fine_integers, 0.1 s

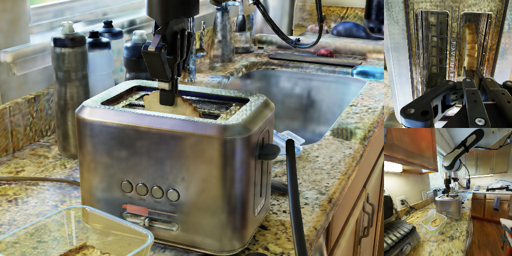R 602 -41 210, 5 1 -100, -17 98 0, 8. Camera 153 630 444, 49 -80 -33, -85 -52 0
60238,-4148,20972,-2713,30838,98,821

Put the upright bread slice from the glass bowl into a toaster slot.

60559,-3935,20050,-2565,30643,85,1558
